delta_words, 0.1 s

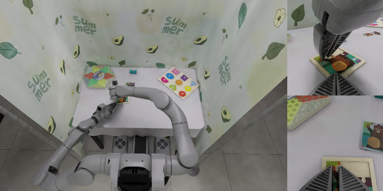R -215 1150 756, -8 86 50, 98 -1 17, 10. L -234 1158 675, 47 42 78, 85 0 -52, 0. Camera 1177, -1 84 55, 100 1 0

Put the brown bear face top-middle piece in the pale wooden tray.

R right 35 up 11 away 7 cw 2 open 1 L right 0
